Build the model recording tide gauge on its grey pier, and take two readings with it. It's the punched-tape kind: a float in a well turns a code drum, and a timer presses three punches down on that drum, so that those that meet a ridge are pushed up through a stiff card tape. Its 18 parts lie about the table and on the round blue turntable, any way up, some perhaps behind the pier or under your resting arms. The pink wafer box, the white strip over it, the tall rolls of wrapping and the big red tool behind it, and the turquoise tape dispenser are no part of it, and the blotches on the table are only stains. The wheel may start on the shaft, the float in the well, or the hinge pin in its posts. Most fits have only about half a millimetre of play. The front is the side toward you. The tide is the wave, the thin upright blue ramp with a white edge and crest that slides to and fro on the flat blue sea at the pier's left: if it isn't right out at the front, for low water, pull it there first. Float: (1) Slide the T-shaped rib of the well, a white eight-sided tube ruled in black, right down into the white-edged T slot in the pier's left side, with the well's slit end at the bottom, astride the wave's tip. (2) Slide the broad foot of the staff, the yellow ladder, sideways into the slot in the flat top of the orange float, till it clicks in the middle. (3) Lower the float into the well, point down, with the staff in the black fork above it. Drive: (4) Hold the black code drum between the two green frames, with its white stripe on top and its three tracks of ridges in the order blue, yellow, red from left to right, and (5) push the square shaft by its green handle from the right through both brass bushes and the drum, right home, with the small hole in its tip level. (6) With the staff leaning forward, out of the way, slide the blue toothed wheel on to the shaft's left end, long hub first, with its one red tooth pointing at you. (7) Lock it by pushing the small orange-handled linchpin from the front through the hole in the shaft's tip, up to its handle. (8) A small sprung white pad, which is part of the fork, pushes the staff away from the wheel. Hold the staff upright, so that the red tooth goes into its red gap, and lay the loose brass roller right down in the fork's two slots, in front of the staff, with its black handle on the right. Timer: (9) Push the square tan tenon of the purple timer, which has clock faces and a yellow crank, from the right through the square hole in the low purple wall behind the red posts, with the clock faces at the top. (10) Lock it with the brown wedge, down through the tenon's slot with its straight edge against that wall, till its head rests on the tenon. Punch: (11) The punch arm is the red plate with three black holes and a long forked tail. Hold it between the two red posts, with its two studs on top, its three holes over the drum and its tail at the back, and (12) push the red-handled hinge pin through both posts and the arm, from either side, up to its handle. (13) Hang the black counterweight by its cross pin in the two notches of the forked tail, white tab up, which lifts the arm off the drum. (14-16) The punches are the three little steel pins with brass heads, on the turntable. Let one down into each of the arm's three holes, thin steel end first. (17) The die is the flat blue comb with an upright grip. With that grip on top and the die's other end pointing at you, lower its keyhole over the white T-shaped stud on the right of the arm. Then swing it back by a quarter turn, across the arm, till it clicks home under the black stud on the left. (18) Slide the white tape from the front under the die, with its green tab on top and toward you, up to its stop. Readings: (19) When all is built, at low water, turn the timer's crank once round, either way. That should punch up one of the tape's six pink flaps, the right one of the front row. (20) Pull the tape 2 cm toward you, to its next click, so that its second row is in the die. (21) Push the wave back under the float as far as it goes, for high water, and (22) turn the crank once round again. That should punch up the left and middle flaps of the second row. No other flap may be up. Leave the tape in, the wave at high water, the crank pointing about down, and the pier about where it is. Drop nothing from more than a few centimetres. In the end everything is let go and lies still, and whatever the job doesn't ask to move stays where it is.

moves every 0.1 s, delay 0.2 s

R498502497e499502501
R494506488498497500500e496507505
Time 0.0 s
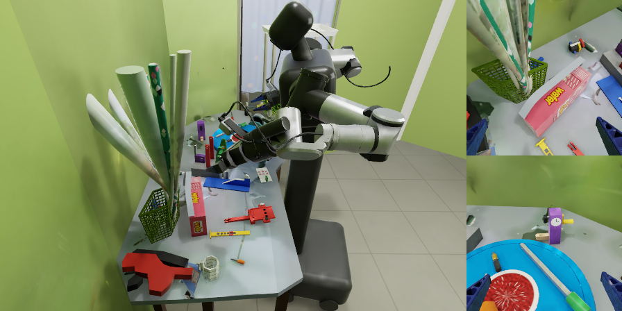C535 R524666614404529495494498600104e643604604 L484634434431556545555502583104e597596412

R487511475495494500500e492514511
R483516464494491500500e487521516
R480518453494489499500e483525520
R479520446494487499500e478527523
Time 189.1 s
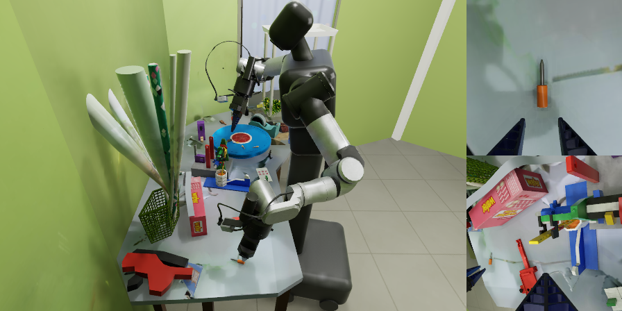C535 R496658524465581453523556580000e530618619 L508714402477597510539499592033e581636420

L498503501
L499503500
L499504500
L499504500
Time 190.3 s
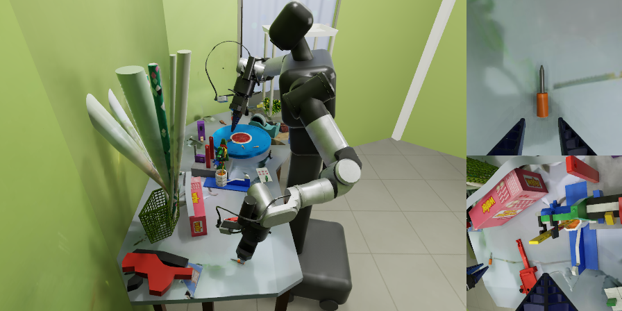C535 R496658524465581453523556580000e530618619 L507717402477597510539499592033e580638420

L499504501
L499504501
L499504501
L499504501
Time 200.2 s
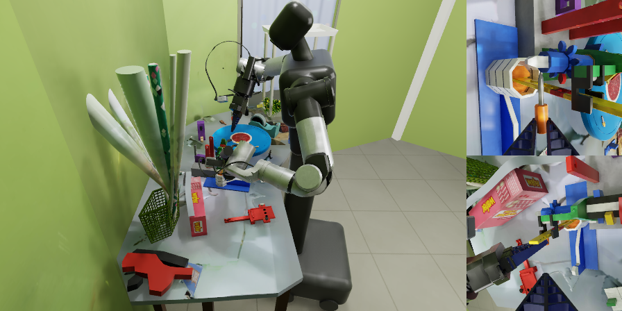C535 R496658524465581453523556580000e531618619 L491692503478565573513428568011e558639417

L498501501
L498500502
L496500502
L500500500
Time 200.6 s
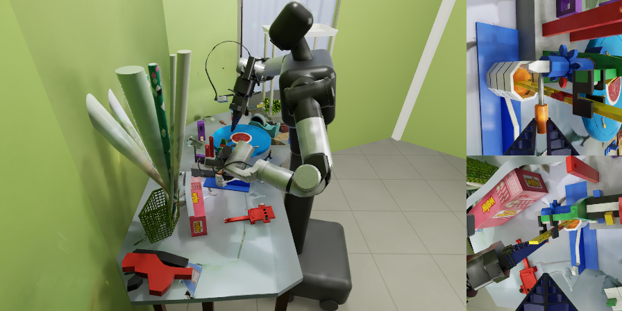C535 R496658524465581453523556580000e531618619 L490692503479565573512428568011e558640417

L500500500
hold
hold
hold
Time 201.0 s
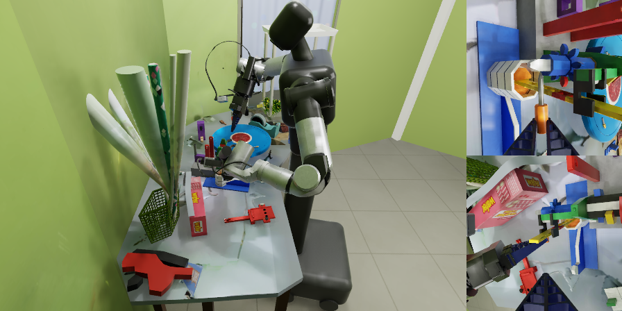C535 R496658524465581453523556580000e531618619 L490692503478565573513428568011e558640417

L501500500
L502500500
L503500500
hold
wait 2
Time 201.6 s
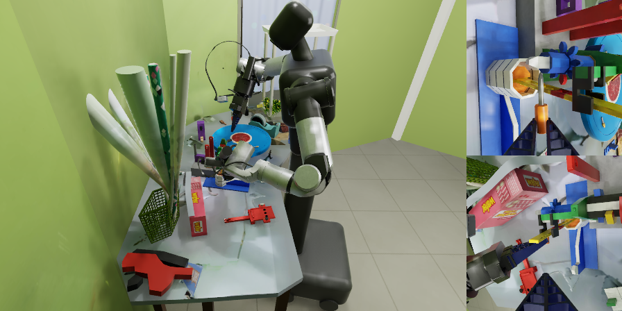C535 R496658524465581453523556580000e531618619 L491692504479565573512428568011e558639417

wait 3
L500499500
L500499501501501500490
L500499501
L499500501
L498500501
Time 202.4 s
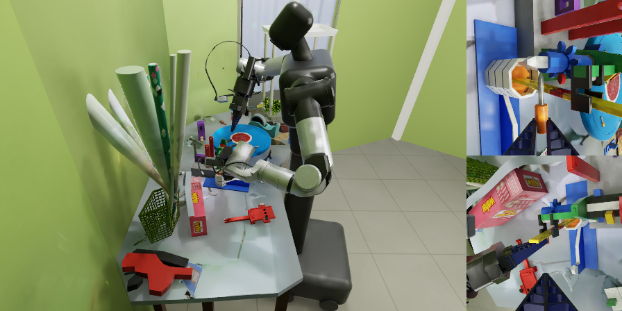C535 R496658524465581453523556580000e531618619 L491692504479565573513428568011e558639417

L497500501
L498500502
L498500502
L500500500
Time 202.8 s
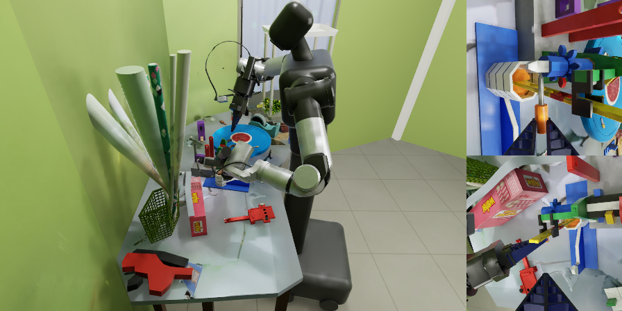C535 R496658524465581453523556580000e531618619 L490692504479565573513428568011e557640417

L500500500
hold
hold
hold
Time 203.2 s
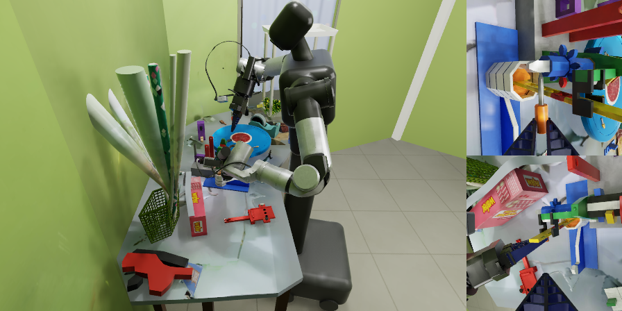C535 R496658524465581453523556580000e531618619 L490692504479565573513428568011e557640417

L501500500
L502500500
L504500499
L503499500
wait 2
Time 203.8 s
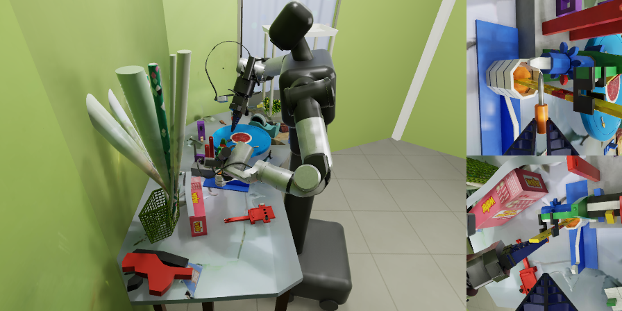C535 R496658524465581453523556580000e531618619 L490692504479565573513427568011e558640417

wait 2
L500501501
L500502501
L500502501
hold
L498501501
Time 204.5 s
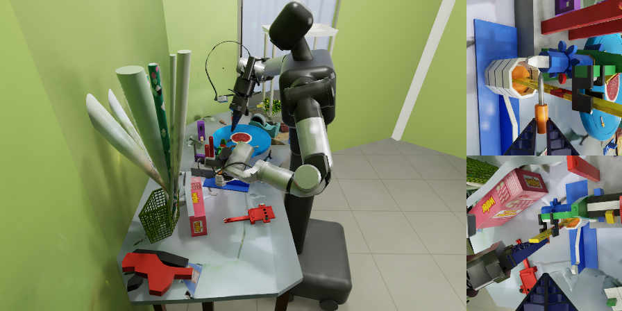C535 R496658524465581453523556580000e531618619 L491692504479564574513427567011e558640417

L497501501
L497500501
L498500502
L497500502
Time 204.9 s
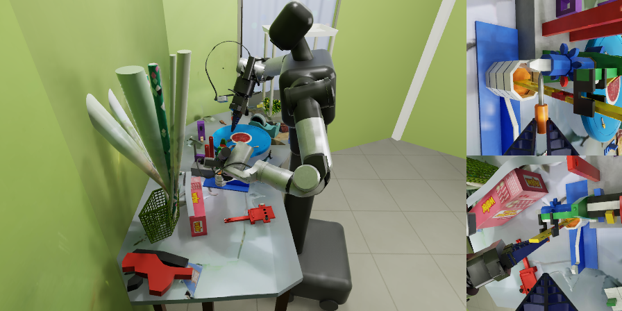C535 R496658524465581453523556580000e531618619 L490693504479565573513428568011e557640417

L500500500
L500500500
hold
hold
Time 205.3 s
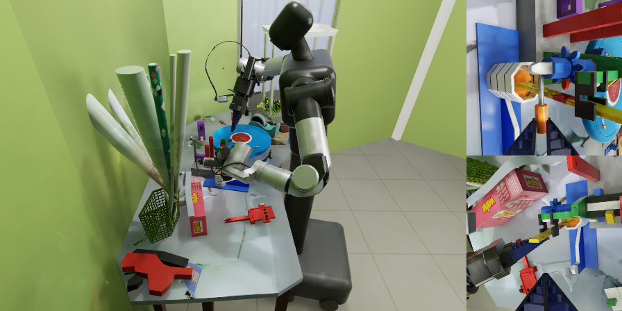C535 R496658524465581453523556580000e531618619 L489693504479565573513428568011e557640417

hold
L501500500
L502500500
L503500500
L504500500
L503500499
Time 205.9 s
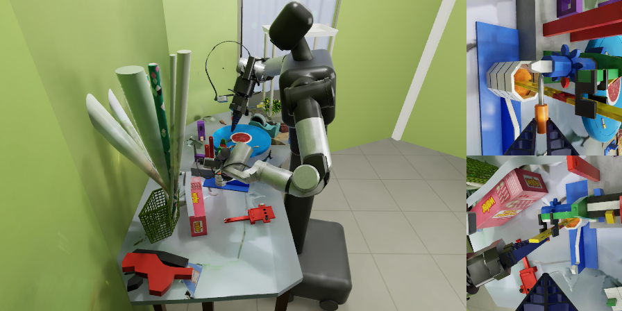C535 R496658524465581453523556580000e531618619 L490693504479564573513427568011e557640417

hold
hold
hold
hold
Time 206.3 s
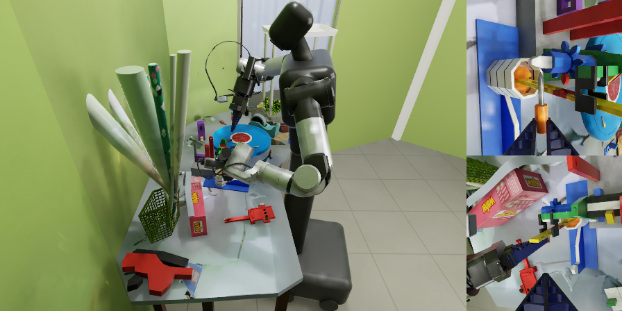C535 R496658524465581453523556580000e531618619 L491693504479564574513427567011e558640417

L500499501
L500499502
L500499502
L500498503
L500499502
L500499502
L500500500
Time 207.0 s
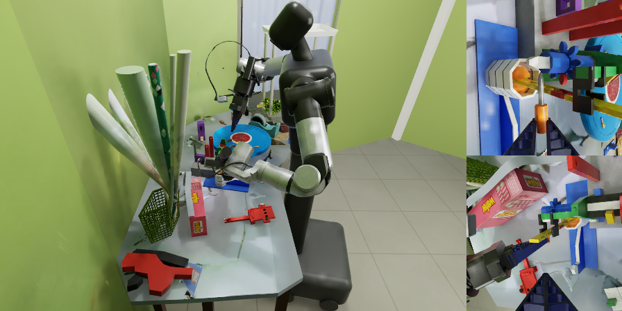C535 R496658524465581453523556580000e531618619 L490692504479565573513428568011e558640417

hold
hold
hold
hold
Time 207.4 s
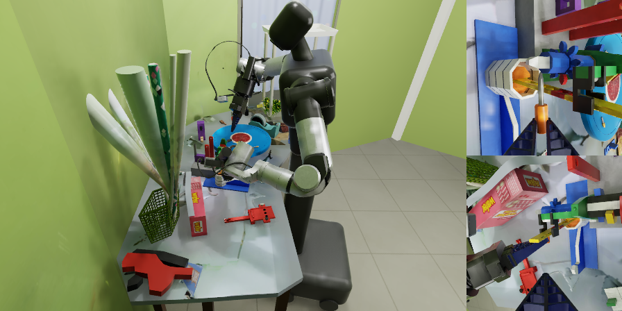C535 R496658524465581453523556580000e531618619 L490692504479565573513427568011e558640417

L501500500
L503500500
L503500500
hold
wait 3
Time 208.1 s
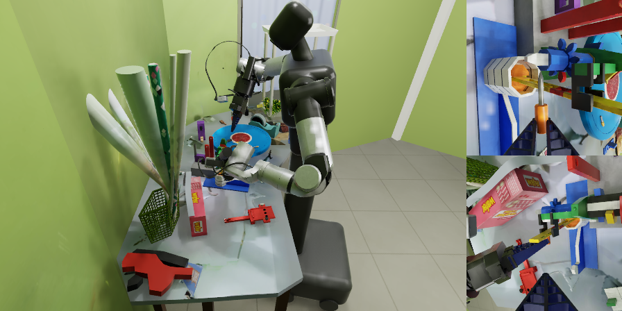C535 R496658524465581453523556580000e531618619 L491692504479564574513427567011e558640417

L500500499
L500499498
L498500499
L497500500
L497500501
L498501501
L498501501
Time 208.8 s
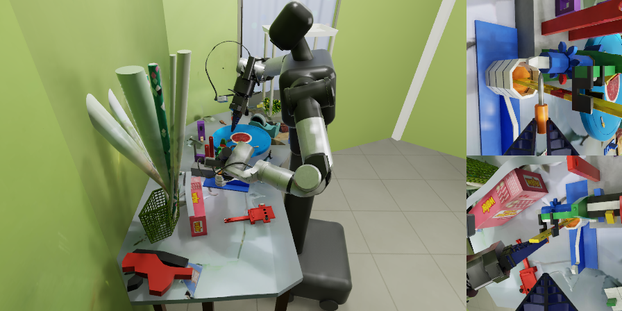C535 R496658524465581453523556580000e531618619 L490692504478564573513427567011e558640417

L498501501
L498500501
L497500501
L500500500
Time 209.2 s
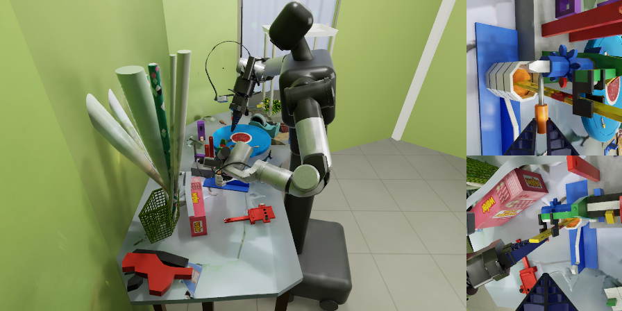C535 R496658524465581453523556580000e531618619 L490692504479565573513428568011e557640417

L500500500
hold
hold
hold
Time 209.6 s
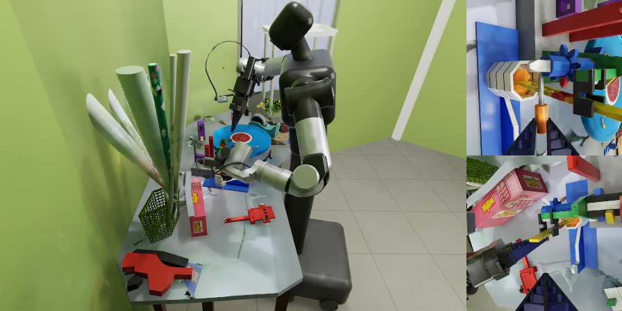C535 R496658524465581453523556580000e531618619 L489692504479565573513427568011e557640417

L501500500
L502500500
L504500500
L503500500
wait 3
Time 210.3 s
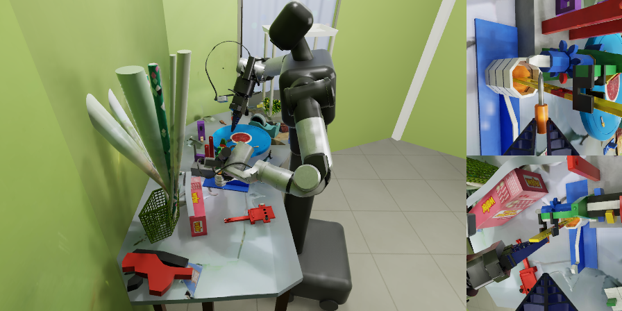C535 R496658524465581453523556580000e531618619 L490692504479564574513427567011e558640417

hold
L500499501
L500498502
L500498503501500500490
L499499502
L498499502
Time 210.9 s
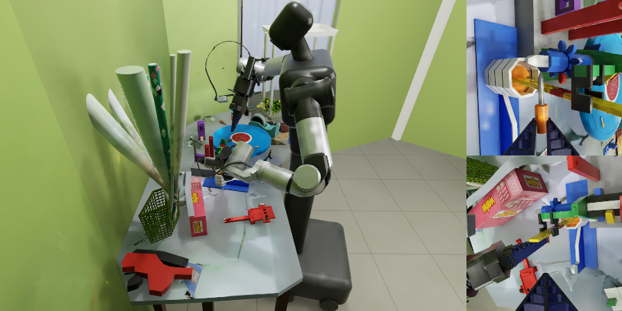C535 R496658524465581453523556580000e531618619 L490692504479564574513427567011e558640417

L497500501
L500500500
L500500500
hold
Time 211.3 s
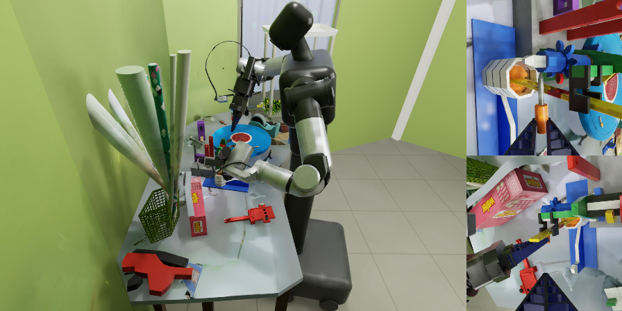C535 R496658524465581453523556580000e531618619 L490692504479564574513427567011e557640417

hold
hold
L501500500
L502500500
L503500500
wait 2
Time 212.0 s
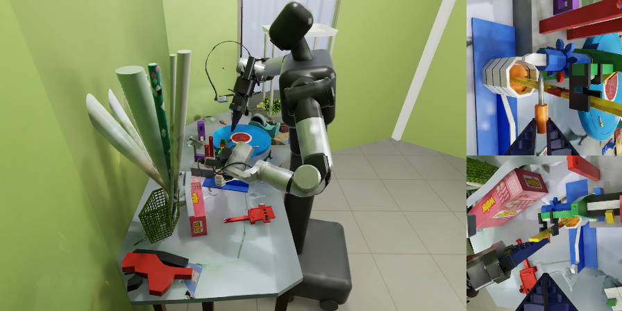C535 R496658524465581453523556580000e531618619 L491692504479564574513427567011e558640417

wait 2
L500500498
L499499497
L499499497
L499501498
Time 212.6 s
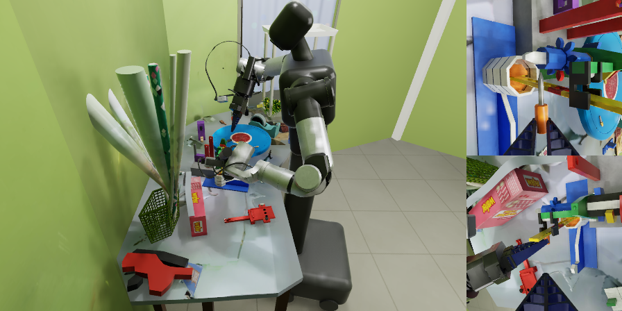C535 R496658524465581453523556580000e531618619 L491691504479564574513427567011e558640417

L498502499
L498501500
L498501500
L498501500
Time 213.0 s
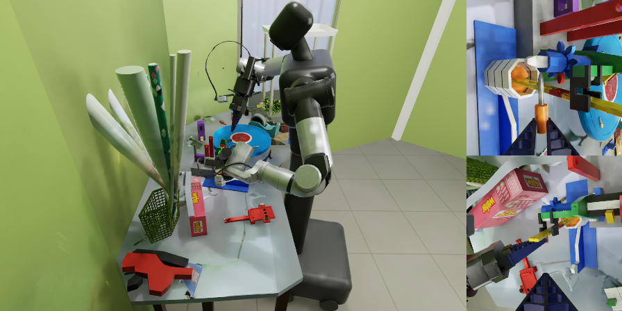C535 R496658524465581453523556580000e531618619 L490691504478564574513427567011e558640417

L498501501
L499501501
L499501500
L498501501
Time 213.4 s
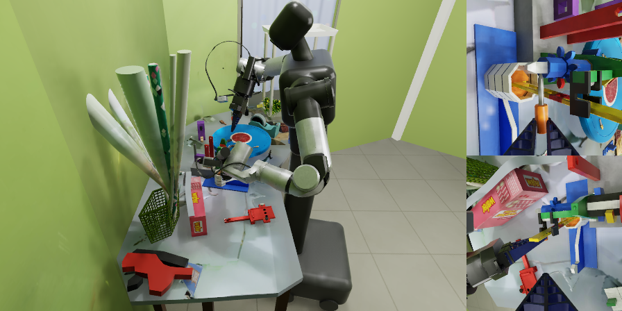C535 R496658524465581453523556580000e531618619 L489691504478564574514427567011e557640417

L498501501
L498501501
L498500501
L499500501
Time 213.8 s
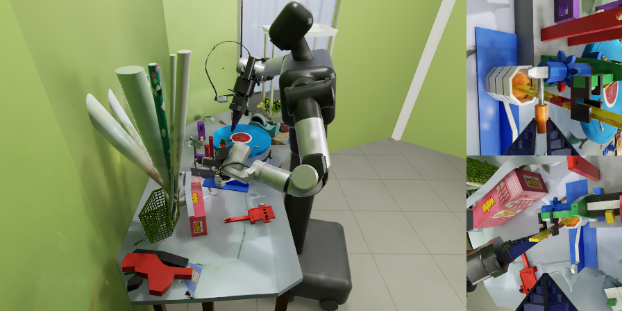C535 R496658524465581453523556580000e531618619 L487692504478564574514427567011e556640417

L500500500
L500500500
hold
hold
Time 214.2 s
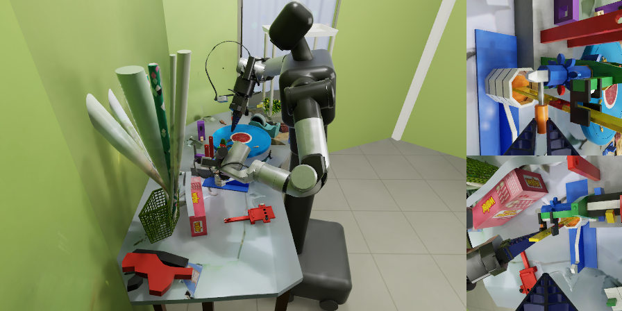C535 R496658524465581453523556580000e531618619 L487691504478564574513427567011e555640418

hold
hold
L501501500
L502502501
L501502501
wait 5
L500501500
L498501501
L497501501
L497501501
hold
L499500500
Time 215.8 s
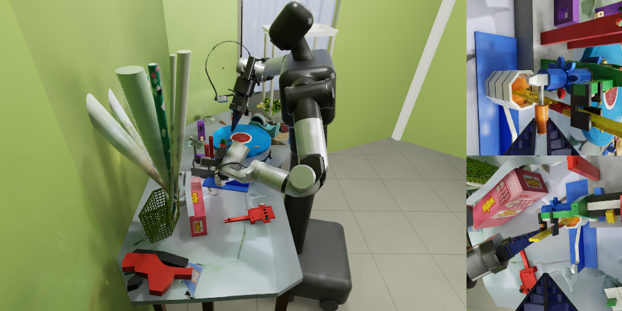C535 R496658524465581453523556580000e531618619 L486692504478564574513427567011e554641418

L498500501
L497500501
L497500501
hold
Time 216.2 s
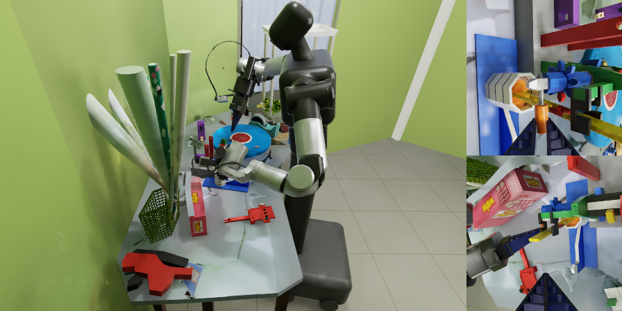C535 R496658524465581453523556580000e531618619 L485692505479564574513427567011e553641418

L498500500
L497500501
L497500501
L497500501
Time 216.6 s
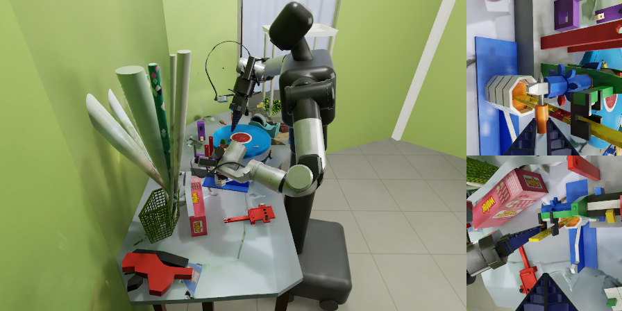C535 R496658524465581453523556580000e531618619 L484692505479564574513427567011e552641419

L498500500
hold
hold
hold
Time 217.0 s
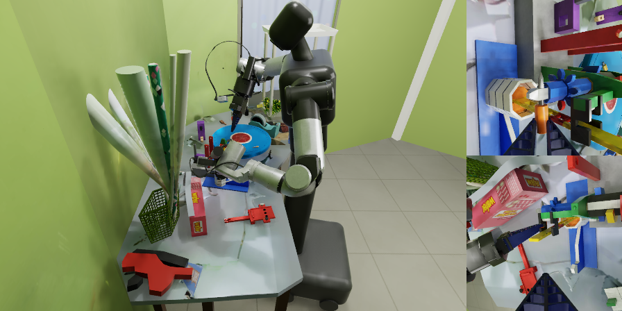C535 R496658524465581453523556580000e531618619 L483692505479564574513427567011e551641419

hold
R500500500500499500529 L500500500501501500518
R500500500500499500529 L500500500501501500518
R500500501500500500520 L499500500500500500513
hold
